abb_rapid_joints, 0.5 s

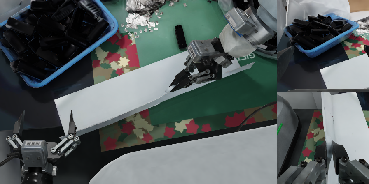R joints -39 38 -5 105 19 -21 -81, 312 -79 110, -25 73 -64, 97 21 -14, 9. L joints 131 -69 -35 -139 -12 -6 -4, 299 204 150, 95 -16 -26, -17 -98 -1, 101. Camera 91 43 923, 27 -5 -96, -18 -98 0
T_ROB_R: MoveAbsJ [-38.7,37.9,-4.9,104.7,18.9,-21.4,-81.0], vmax, fine, tool0;
T_ROB_R: g_MoveTo 9.1;
T_ROB_L: MoveAbsJ [131.2,-68.9,-34.5,-139.1,-12.2,-5.6,-3.7], vmax, fine, tool0;
T_ROB_L: g_MoveTo 101.4;

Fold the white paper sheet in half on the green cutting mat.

T_ROB_R: MoveAbsJ [-23.2,47.5,-17.1,84.8,18.8,-21.2,-86.6], vmax, fine, tool0;
T_ROB_R: g_MoveTo 0.0;
